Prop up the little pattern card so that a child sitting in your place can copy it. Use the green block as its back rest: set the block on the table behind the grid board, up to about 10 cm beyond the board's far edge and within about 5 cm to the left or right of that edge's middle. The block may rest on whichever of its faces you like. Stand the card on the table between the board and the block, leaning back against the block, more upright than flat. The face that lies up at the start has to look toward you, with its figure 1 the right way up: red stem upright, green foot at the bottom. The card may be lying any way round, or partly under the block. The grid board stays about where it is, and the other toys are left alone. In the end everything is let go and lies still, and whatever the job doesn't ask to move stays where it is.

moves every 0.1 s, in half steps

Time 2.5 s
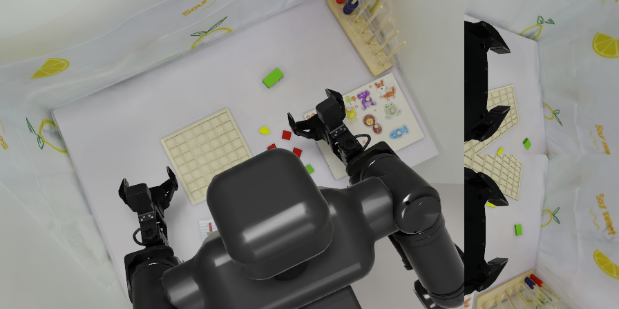C586 R541819308457561567584499555108e605753202 L439818261479559578596498528107e478755142

R497504503497492499500
R493508505494484496500
R487510516490470491491e563520584
R479514522486456488491e574526616
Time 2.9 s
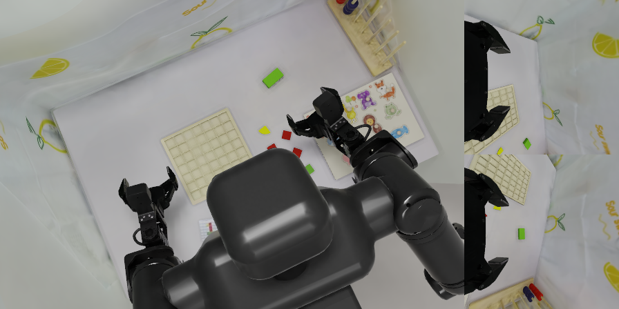C586 R539823308450567554574501567104e612755212 L439819261479559578596498528107e478755142

R478514531488448481486
R478518531487448479491
R474518532489448479487
R476522531490448476491
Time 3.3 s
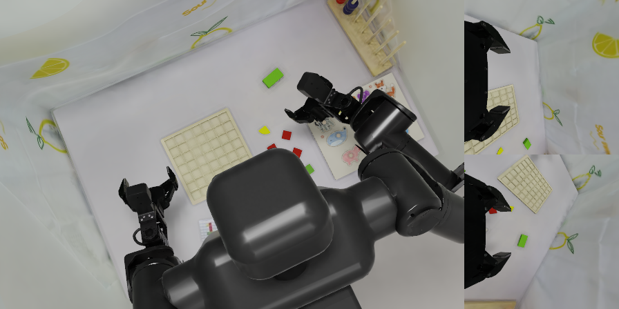C586 R534828312446580526544501590089e621760241 L439819261479559578596498528107e478755142

R475522528491448473487
R475524530492450471491
R476524531495452467488
R478526531498452464492
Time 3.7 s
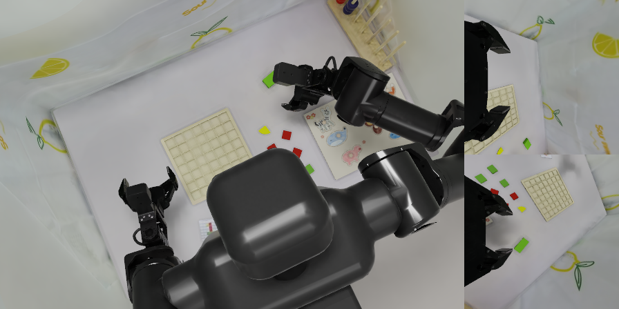C586 R530834315460592502510503599075e618759272 L439819261479559578596498528107e478755142

R477526529502454462488
R478528531505454461491
R479528528508456462491
R479530528512458460495
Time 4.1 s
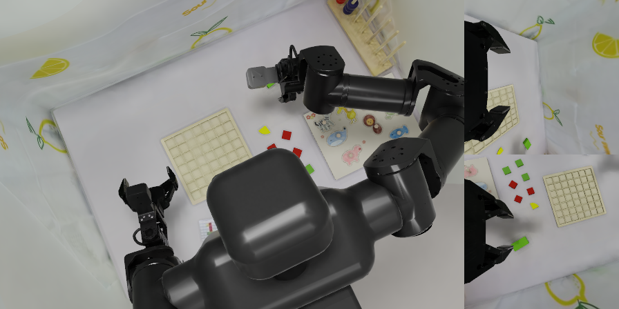C586 R527840320487599496479502598063e603757294 L439819261479559578596498528107e478755142

R480532525515460459500
R479532524517460458500
R481532523520460459500
R483532527523460460500
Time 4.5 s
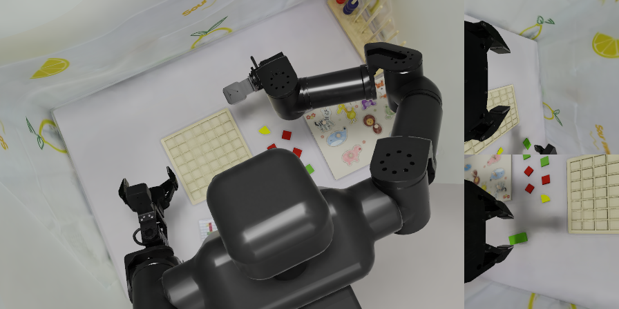C586 R523847323516598508453501588062e583756306 L439819261479559578596498528107e478755142

R486532523525464461500
R488530522527466465500
R492522516520474475500
R495514513515482483500
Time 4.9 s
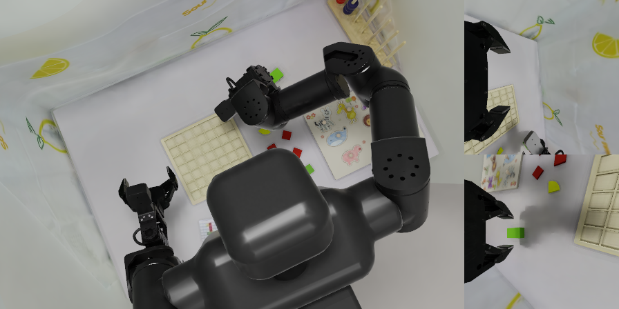C586 R521853326532591526436500577062e566757308 L439819261479559578596498528107e478755142

R498504510508492492500
hold
R502498506
R502500504
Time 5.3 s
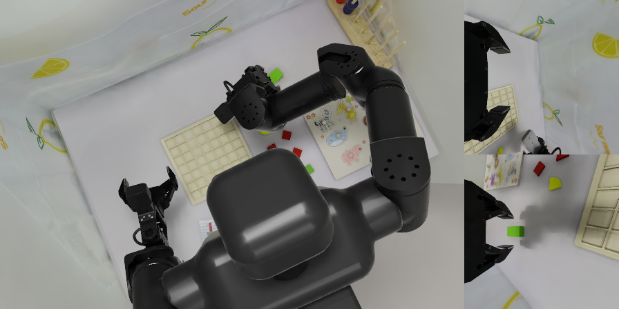C586 R521853327534589530434500575062e564757307 L439819261479559578596498528107e478755142

R502500504
hold
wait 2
R503508503
R507516506
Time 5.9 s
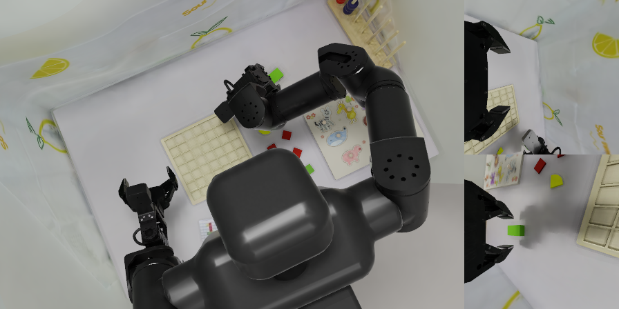C586 R521854328533589531433499575062e564757307 L439819261479559578596498528107e478755142

R512530504499502498491
R516538502499502498491
R510532498500500500487
R507520495498500501492
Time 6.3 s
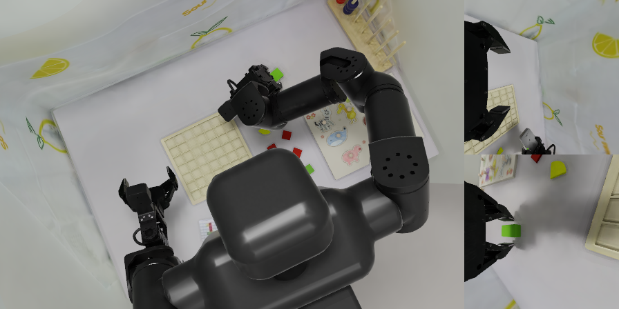C586 R523860329534589531434499575050e564760305 L439819261479559578596498528107e478755142

R502510495498502501467
R501504497500502500470
R501504497500500500480
R500502496497500499489
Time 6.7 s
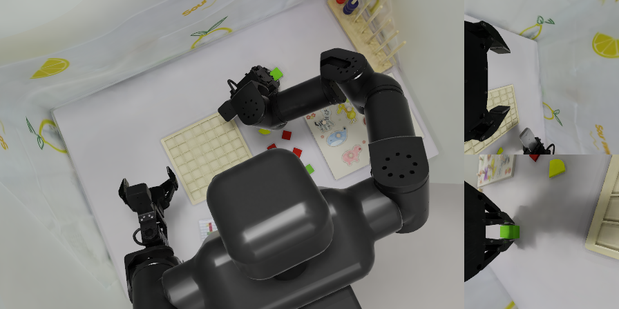C586 R523860329534589531434499575030e564760305 L439819261479559578596498528107e478755142

R502486495497500499489
R502470495500500500489
R498460501
R498460501
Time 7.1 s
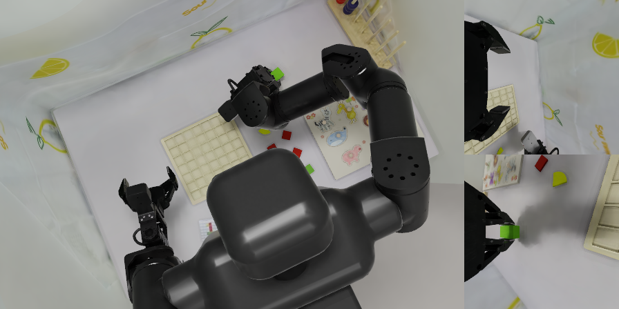C586 R523855328534589530434500575030e566758307 L439819261479559578596498528107e478755142

R499476503e513494505
R499492503e510504498
R503504497
R503502497
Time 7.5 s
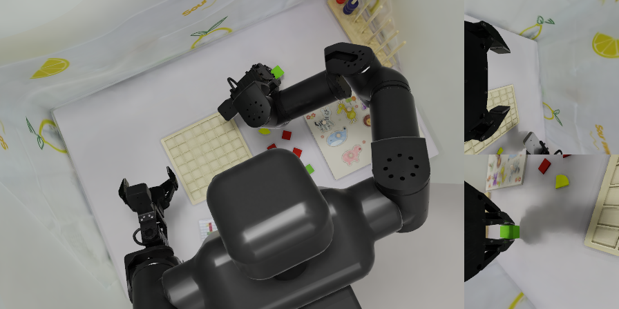C586 R523852329534589531434499575030e567757307 L439819261479559578596498528107e478755142

R501502497
hold
hold
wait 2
R492496497496504506490
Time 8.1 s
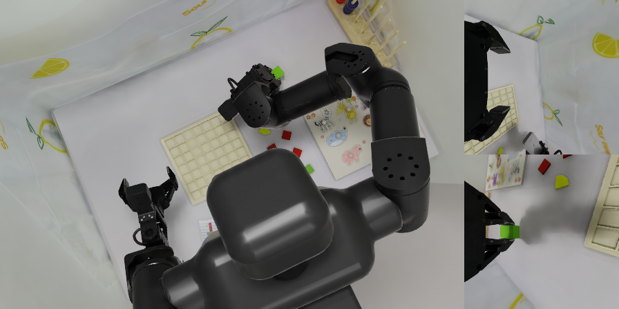C586 R523853329533589530434499575030e568757307 L439819261479559578596498528107e478755142

R482494494492510512490
R468488490485520526490
R454484484480526536490
R448480485481532543490
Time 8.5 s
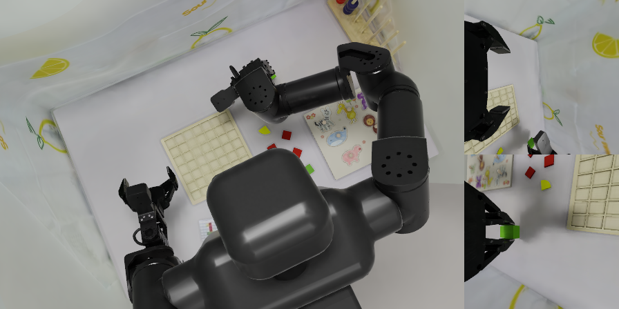C586 R516850327518597517446496584030e573759305 L439819261479559578596498528107e478755142

R445482482481534547490
R445484477483536548490
R447484477486540545490
R446486475488542544490
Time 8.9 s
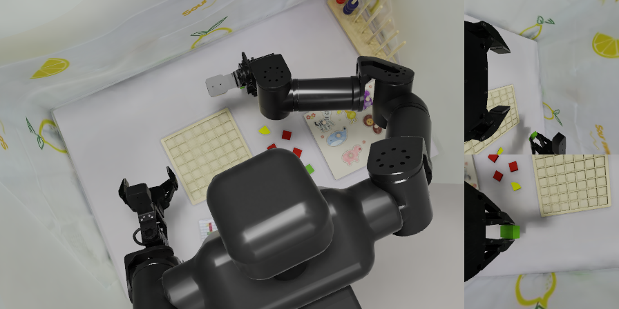C586 R504846324488599507473490596030e581766296 L439819261479559578596498528107e478755142

R444488475491542545490
R445494473492544544490
R445496471494544544490
R446498468495546541490
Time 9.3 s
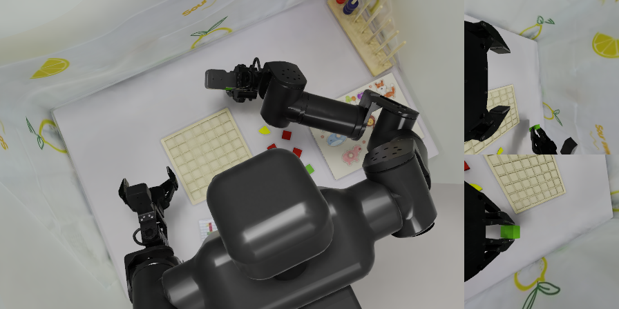C586 R492844320460591513507489599030e583776277 L439819261479559578596498528107e478755142

R448500468497546540490
R447504466501546539490
R451508466502548536490
R451512464503548533490
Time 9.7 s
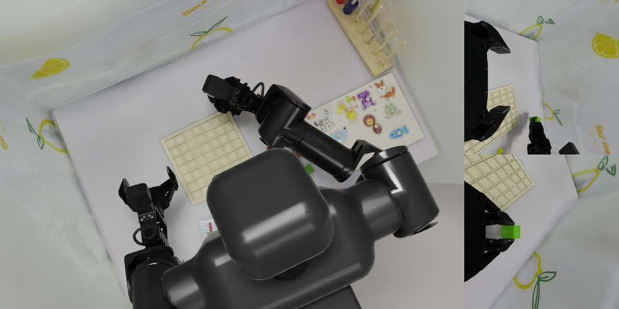C586 R480843316444576533542491590030e577783252 L439819261479559578596498528107e478755142

R453514465506548530490
R452516463508548529490e466494417
R451518464510548528490e484496466
R451520464512544523490
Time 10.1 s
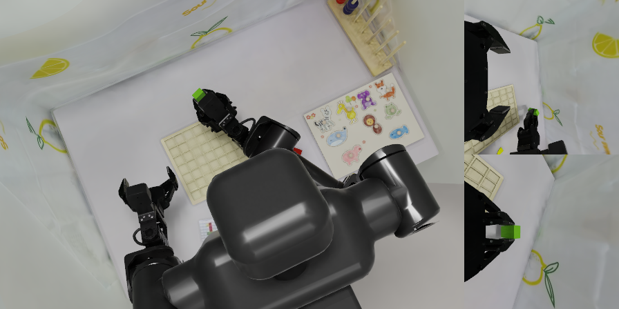C586 R471845311447560560573497569030e570783238 L439819261479559578596498528107e478755142

R445518462515542522490
R448518469516536517490
R455524475516528513490
R465524489512516508490
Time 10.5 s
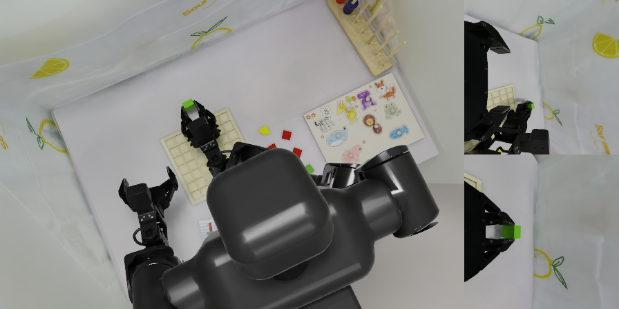C586 R464849306459549577588501547030e562783246 L439819261479559578596498528107e478755142

R475526497507502501490
R486516504
R493512503
R497508503
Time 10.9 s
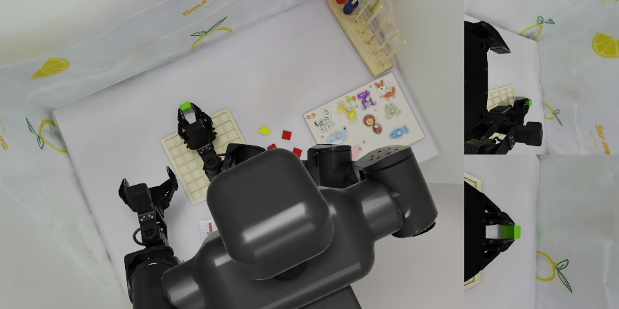C586 R461854305459546579589501545030e555782257 L439819261479559578596498528107e478755142

R497504503
hold
hold
hold
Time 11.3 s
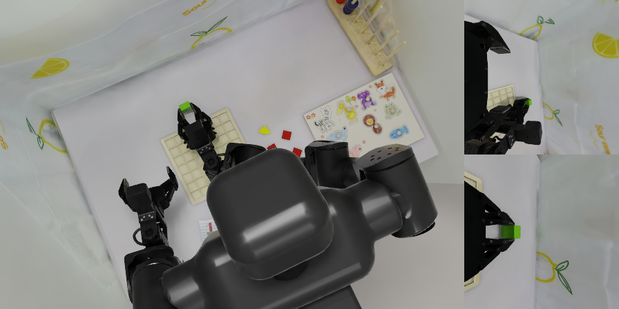C586 R461855305459546579589500546030e554782259 L439819261479559578596498528107e478755142

hold
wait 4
R500500500500500500514
R500498500500500500512
R500498500500500500527 Le460494488
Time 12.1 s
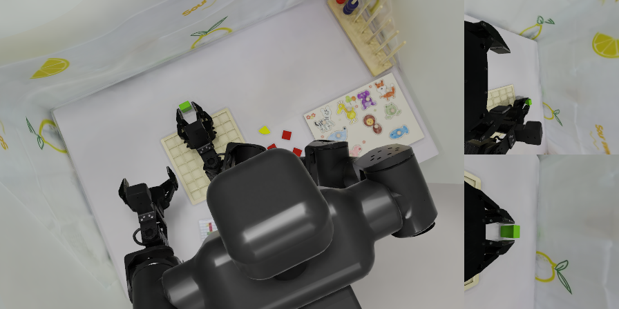C586 R461854306459546579589500546039e554782259 L439819261479559578596498528107e478755142

R499498498500500500520e495498513 Le449492487
R500494496500500500513e502498516
R500484494
R513470484
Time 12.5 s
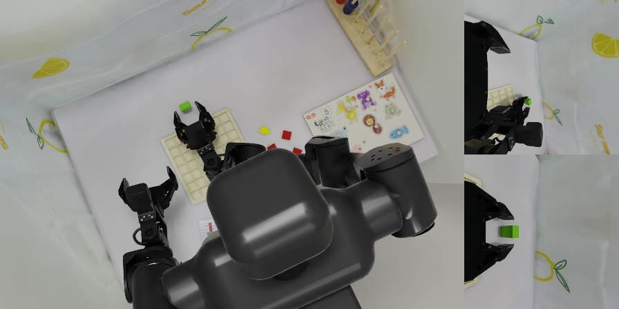C586 R461852305459546579589500546058e556782262 L439818261479559578596498528107e473754140

R521456478 Le455492491
R547454487497500499500 Le450492490
R566454497495500498500
R594466517492500497500 L512510488492500497500
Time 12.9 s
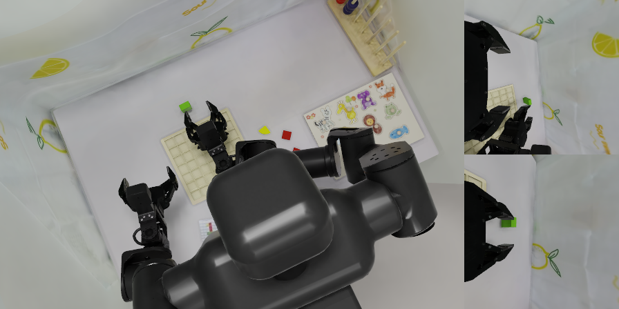C586 R472843304460547578589500546058e572781268 L439819260479560577596498528107e468753139

R605472530490500498500 L522518476485502495500
R618478540490500496500 L544530456473504492488
R614474539490500496500 L560544436463504489488
R609476537490500496500 L572552429456506488480e480496498
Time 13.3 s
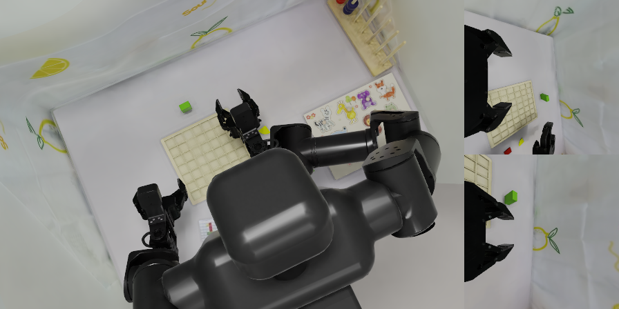C586 R494837313461553575589500546058e593774276 L449828249485577562596498526095e469752138

R601478534491500495500e593450511 L577558425454508489487e482510508
R576486522493502494500e567462500 L575560430457510490484
R555492512494502496500 L575566430457508490490
R525498503 L571574432456508492490
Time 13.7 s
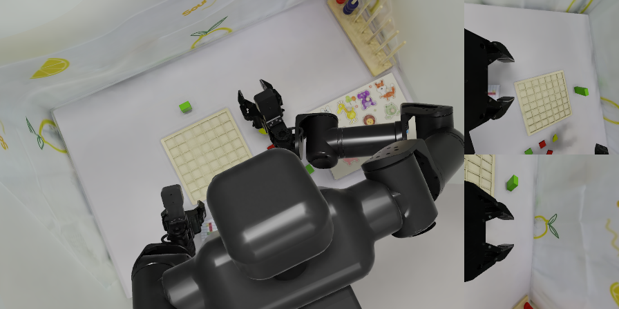C586 R507834318462557573589499546058e606767278 L464842233494594533597498522077e470757142

R510502498 L569578432456508492495
R501504493 L563576437460508493500
R501504493 L558572441464508496500e507540543
R501504493 L540554455471508499500e494530533
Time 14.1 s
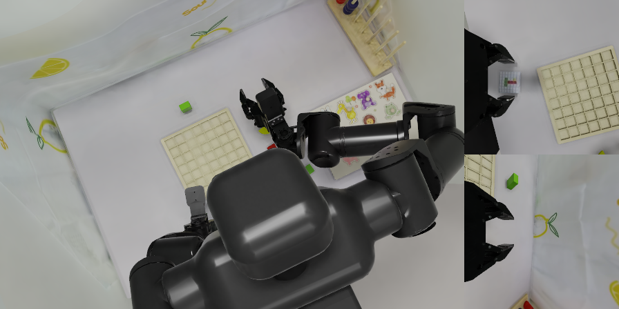C586 R508834318462557573589499546058e607766278 L478856220500600506598499519074e475764150

R501504493 L520538470480506499500
R500502494 L503518486492504501500
L495506493
L491502495
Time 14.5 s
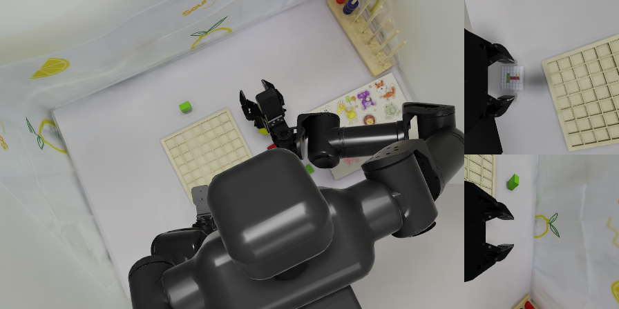C586 R508834317462557573589500546058e607766278 L480860218502600500598498518074e476767153

L491502495
L491500495
L491500495
L492500497
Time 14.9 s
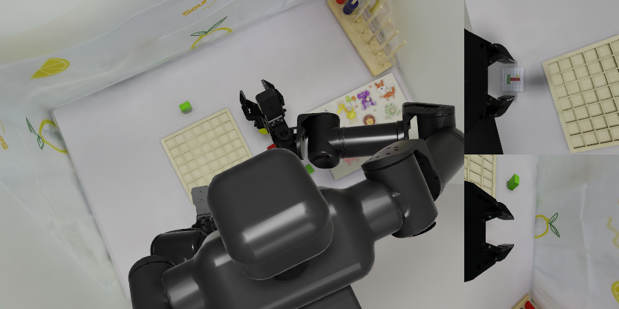C586 R508834317462557573589500546058e607766278 L480860217501600500599499517074e475767153

L496500500
hold
hold
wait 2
L502506499
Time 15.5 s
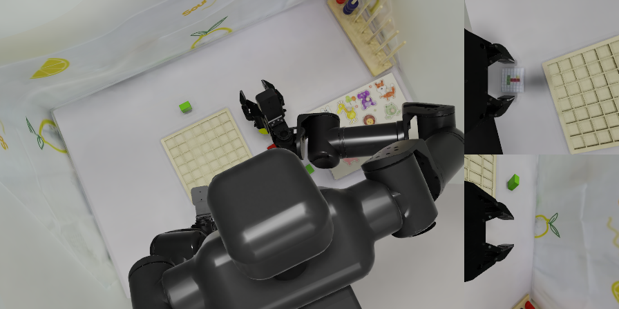C586 R508834317462557573589500546058e607766278 L479860217500600500599500517074e474767153

L501510497
L502512495
L503512497
L503512497e470504501
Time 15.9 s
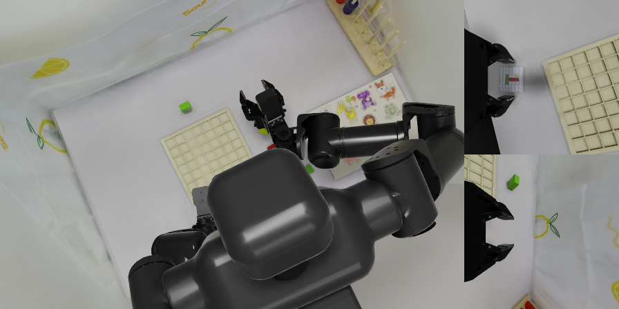C586 R508834317462557573589500546058e607766278 L480862217501600500599499517074e473767153

L503512497500502500500e463504500
L494514496
L502510499
L500508500
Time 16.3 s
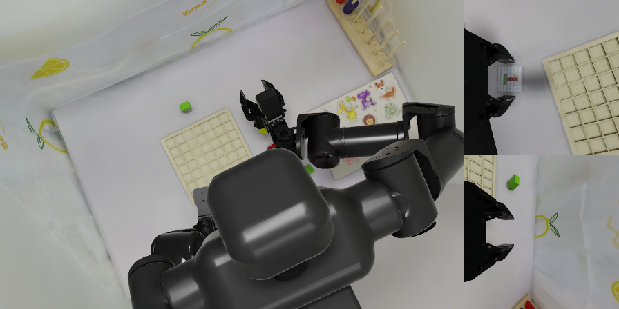C586 R508834317462557573589500546058e607766278 L480864217500600500599500516074e469768153

L499508498
L499510498e476504504
L501510497e471504503
L500500500
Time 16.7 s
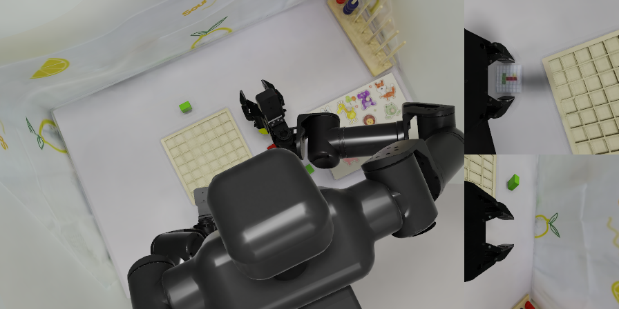C586 R508834317462557573589500546058e607766278 L480865217500600500599500516076e466768153

L500500500
L500498500
L500498500
hold
L502496499500500500495
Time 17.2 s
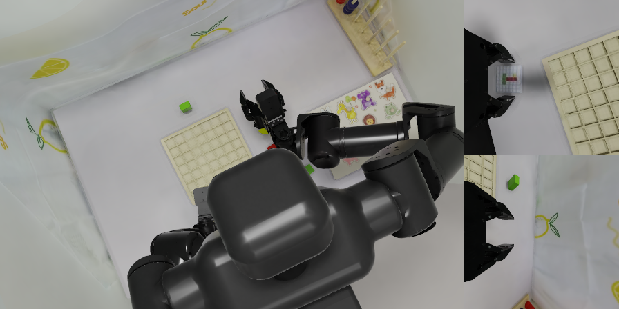C586 R508834317462557573589500546058e607766278 L480865217500600500599500516074e466768153

L502494499500500500495
L500496500500500500490
L500498500500500500490
L500498500500500500490
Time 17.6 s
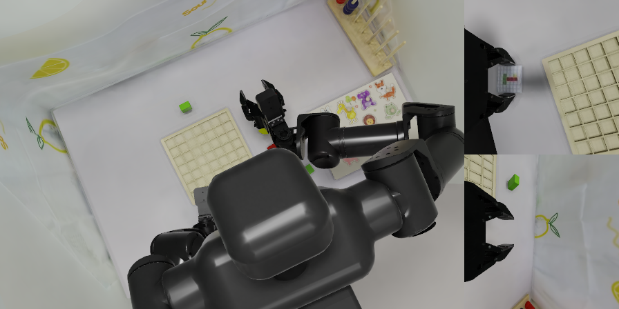C586 R508834317462557573589500546058e607766278 L480864217500600500599500516064e466768153

L501500497500500500490
L501500497500500500490
L501500497500500500495
L501500497500500500495
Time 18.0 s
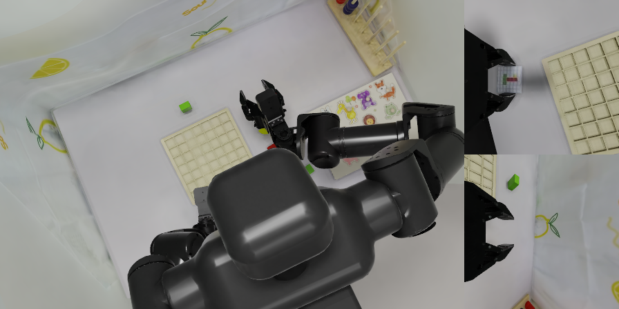C586 R508834317462557573589500546058e607766278 L480864217500600501599500516062e466768153

L501494497499500498495
L501486497499500498505
L498472501e486494493
L499464503e485492491
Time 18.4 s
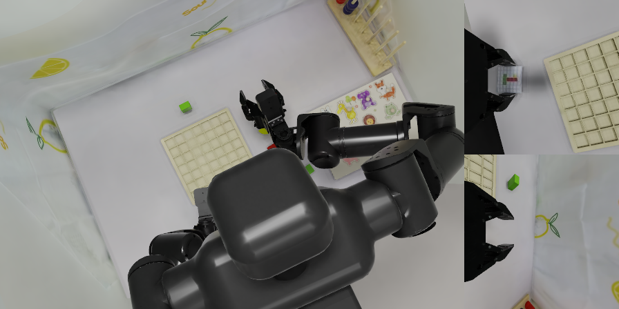C586 R508834317462557573589500546058e607766278 L481860216501600500599499516062e465767152

L494466502
L496466502
L498480501
L499492503e490498498
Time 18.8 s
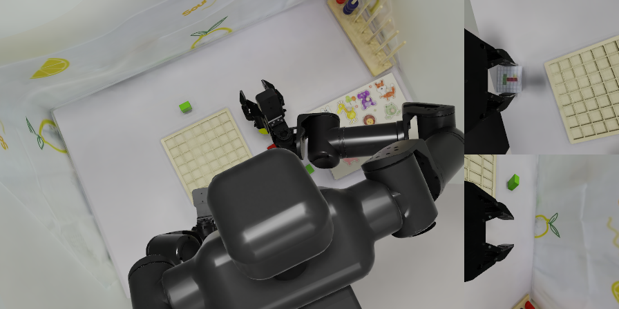C586 R508834317462557573589500546058e607766278 L480855216501600500599499516062e465766151

Le489500500
hold
hold
hold
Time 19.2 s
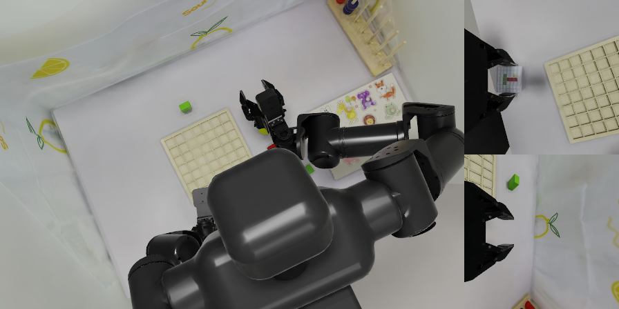C586 R508834317462557573589500546058e607766278 L480855216500600500599500516062e464766151

hold
hold
L496496517507498501500
L492492534514496503500
L489482567528494506500
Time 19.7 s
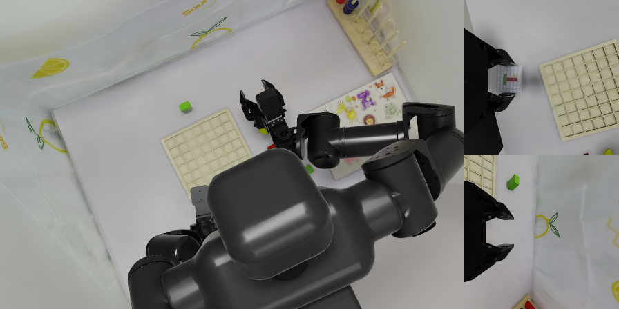C586 R508834317462557573589500546058e607766278 L479854222498600508598500518062e462766150

L487476594541490509500
L485472610548488511500
L487474614550488510500
L485478616550490512500
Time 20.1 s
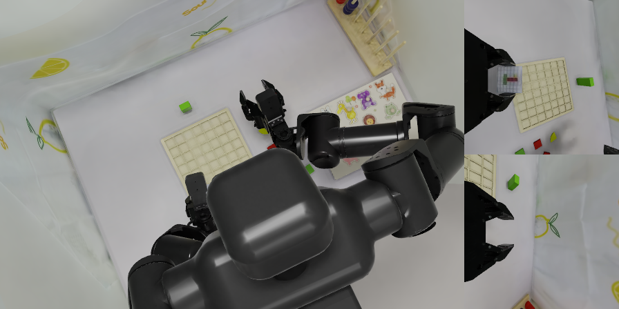C586 R508834317462557573589500546058e607766278 L474849246488590541596500528062e459765151

L485486616549488514500
L485492616547488515500
L486498618547488515500
L483504620549488519500
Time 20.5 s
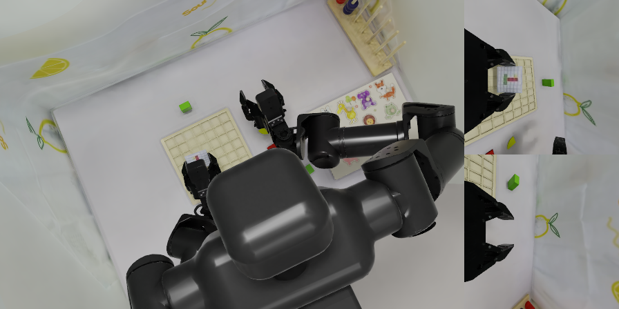C586 R508834317462557573589500546058e607766278 L469846271472567569593500537062e463771159

L483510620547486519500
L482516614543488519500
L481520610538490519500
L480528586525492513500e500538615
